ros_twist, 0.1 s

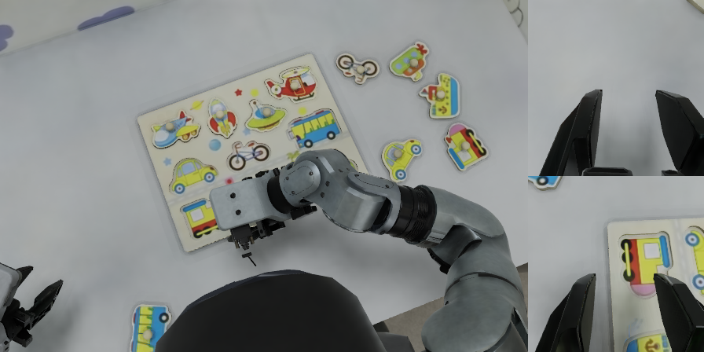R 216 16 63, 2 68 -73, 100 -2 1, 39. L 218 269 82, 49 -45 -74, -68 -73 0, 39. Camera 107 3 712, 23 -8 -97, -32 -95 0

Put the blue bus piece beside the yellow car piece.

right_twist: {linear: {x: -0.131, y: 0.196, z: -0.011}, angular: {x: -0.01, y: -0.01, z: 0.83}}
right_gripper: {position: 0.040}
left_twist: {linear: {x: 0.000, y: 0.000, z: 0.000}, angular: {x: 0.00, y: 0.00, z: 0.00}}
left_gripper: {position: 0.040}
